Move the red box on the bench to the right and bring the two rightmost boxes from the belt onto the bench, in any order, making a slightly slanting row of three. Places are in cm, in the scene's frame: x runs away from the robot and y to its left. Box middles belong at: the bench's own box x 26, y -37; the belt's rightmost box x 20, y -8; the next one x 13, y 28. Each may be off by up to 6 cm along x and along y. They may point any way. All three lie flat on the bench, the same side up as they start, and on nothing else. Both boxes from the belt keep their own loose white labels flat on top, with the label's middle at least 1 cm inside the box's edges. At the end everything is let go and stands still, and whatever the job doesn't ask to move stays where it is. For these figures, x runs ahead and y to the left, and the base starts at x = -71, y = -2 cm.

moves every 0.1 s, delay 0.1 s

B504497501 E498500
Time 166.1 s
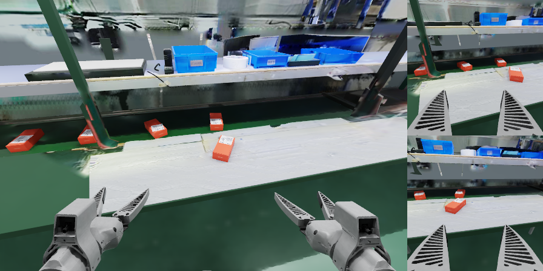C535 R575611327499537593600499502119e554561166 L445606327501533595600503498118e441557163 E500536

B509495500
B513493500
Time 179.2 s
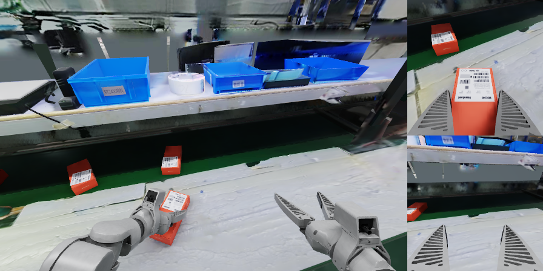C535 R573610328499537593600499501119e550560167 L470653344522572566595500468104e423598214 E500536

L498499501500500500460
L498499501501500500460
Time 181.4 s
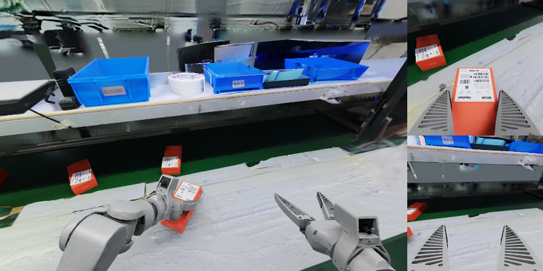C535 R573610328499537593600499501119e550560167 L488646352532570563590498457104e421601234 E500536

L535496538499508504490e478486581
L539498543500509504490e492485581
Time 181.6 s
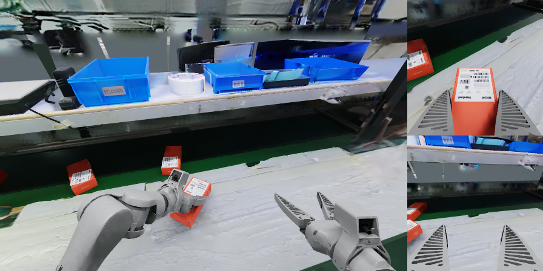C535 R573610328499537593600499501119e550560167 L496646356536572560587497451104e418599248 E500536

L538495547502510503490
L538495545502509502490
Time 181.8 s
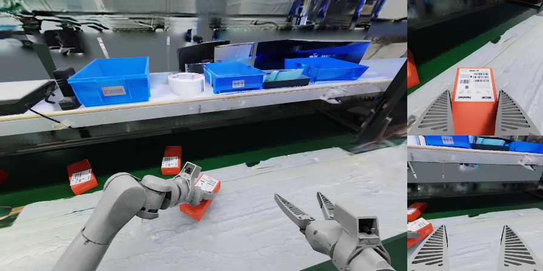C535 R573610328499537593600499501119e550560167 L506646365539572557583499445104e418596262 E500536

L541496540501509501490
L542495541502508501490
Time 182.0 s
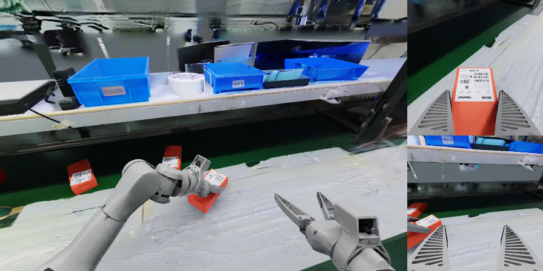C535 R573610328499537593600499501119e550560167 L515647371543573554579499438104e420593273 E500536

L539495539502508500490e511472554
L537496537501508500490e511469551
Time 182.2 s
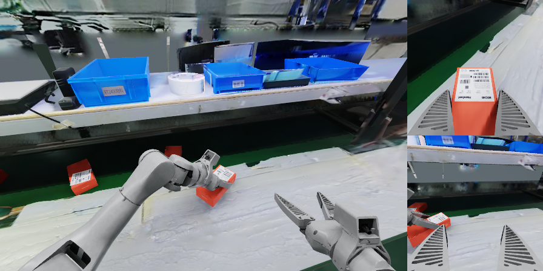C535 R573610328499537593600499501119e550560167 L525647376547572551574499433104e423589283 E500536

L522503532502505501490
L514509525502503501490
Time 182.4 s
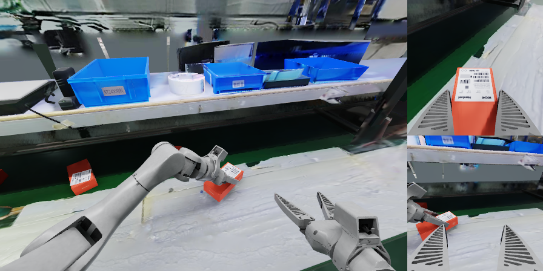C535 R573610328499537593600499501119e550560167 L531647382549572549571500430104e425584291 E500536

L506514512
L500512508
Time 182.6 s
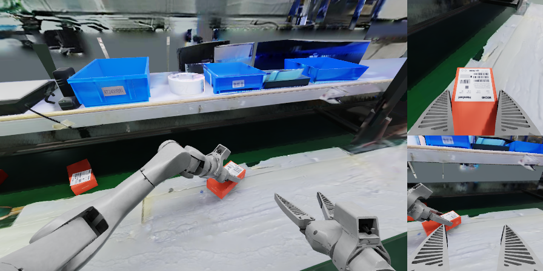C535 R573610328499537593600499501119e550560167 L533650385550572549570500429104e427583293 E500536

L498509504
L497507502
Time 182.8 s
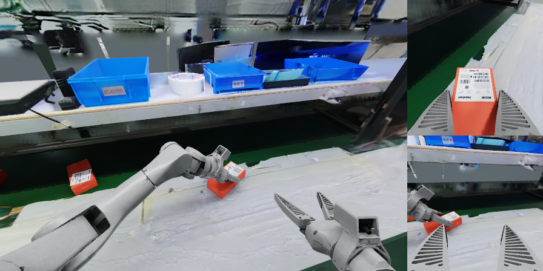C535 R573610328499537593600499501119e550560167 L533652385550572549570500429104e427582294 E500536

L497504502
L497504501e497496502
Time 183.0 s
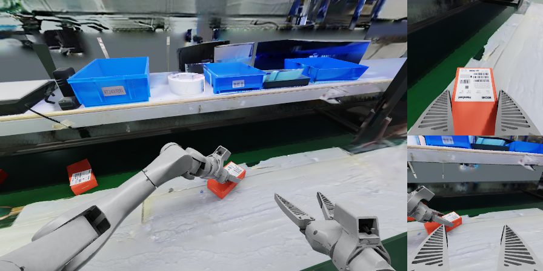C535 R573610328499537593600499501119e550560167 L533652385550572549570500429104e427582294 E500536

L497503501e497496502
L495501505
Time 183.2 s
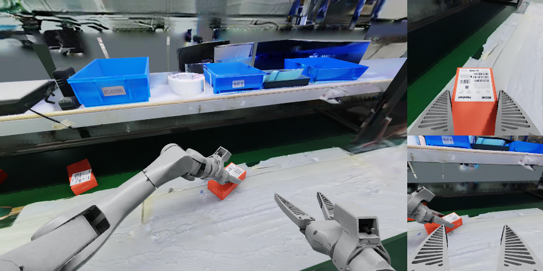C535 R573610328499537593600499501119e550560167 L534653384550572548570500428104e427582294 E500536

L495501505
L496502503
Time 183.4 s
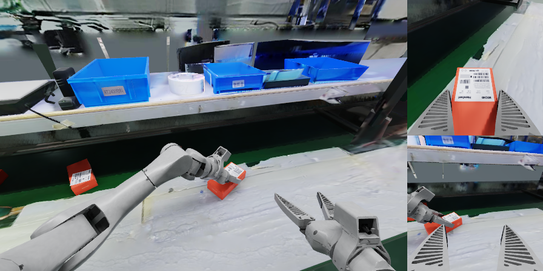C535 R573610328499537593600499501119e550560167 L533653385550572549570500429104e427582294 E500536

L497501502
L497500502
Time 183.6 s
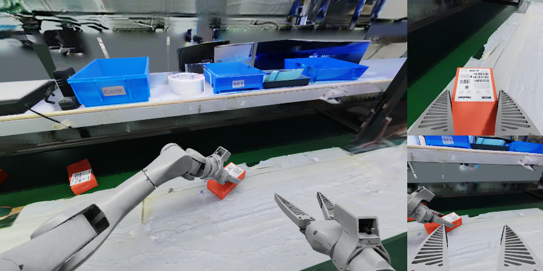C535 R573610328499537593600499501119e550560167 L533653385550572549570500429104e426582294 E500536

L498500502
hold
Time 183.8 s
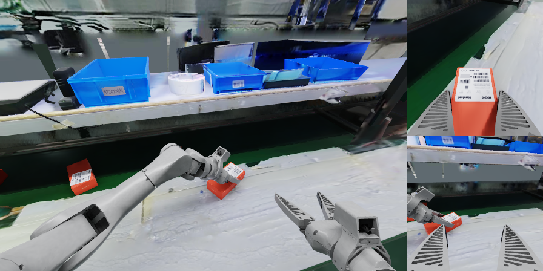C535 R573610328499537593600499501119e550560167 L533653385549572549570500429104e426581294 E500536

hold
hold
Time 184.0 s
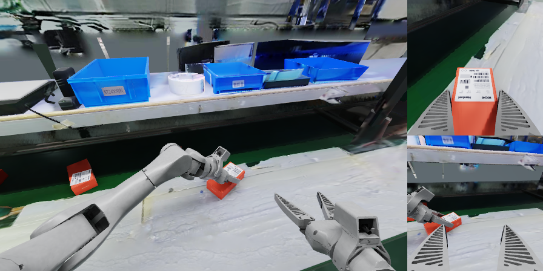C535 R573610328499537593600499501119e550560167 L533653386549572549570500429104e426581294 E500536

hold
L500500500500500500517
L500499500500500500517
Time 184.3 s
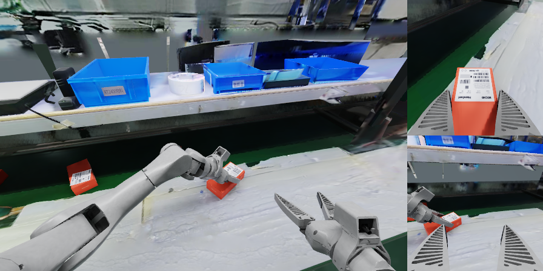C535 R573610328499537593600499501119e550560167 L533653386549572549570500429104e426581294 E500536

L499490498502500498516
L497483496503500497500
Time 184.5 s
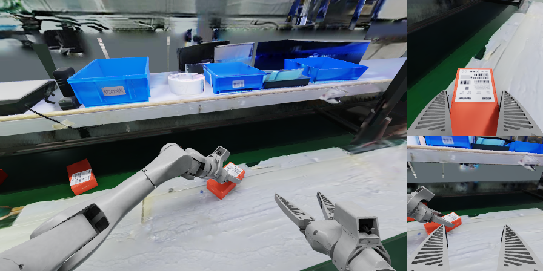C535 R573610328499537593600499501119e550560167 L532651386550571550571501429118e425582294 E500536

L489475495504498496500
L482469496505496494500
